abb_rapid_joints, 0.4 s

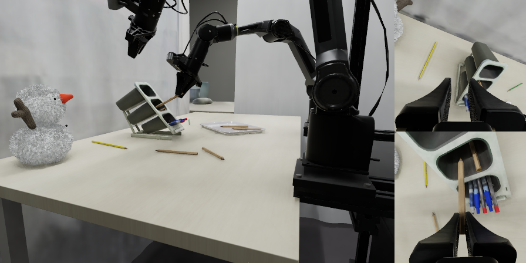R joints 28 124 -110 14 56 33, 444 12 161, 28 38 -88, -12 -90 -43, 8. L joints -7 105 -94 -17 45 -16, 490 187 281, 62 -29 -73, 13 -88 46, 24. Camera 43 771 181, 40 -90 -18, -91 -40 0
T_ROB_R: MoveAbsJ [28.0,124.4,-110.2,13.8,55.6,33.0], vmax, fine, tool0;
T_ROB_R: g_MoveTo 7.6;
T_ROB_L: MoveAbsJ [-7.2,105.5,-94.2,-17.2,44.6,-15.6], vmax, fine, tool0;
T_ROB_L: g_MoveTo 23.5;

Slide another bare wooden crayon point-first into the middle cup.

T_ROB_R: MoveAbsJ [26.2,132.2,-120.7,14.9,58.3,31.5], vmax, fine, tool0;
T_ROB_R: g_MoveTo 0.0;
T_ROB_L: g_MoveTo 23.6;
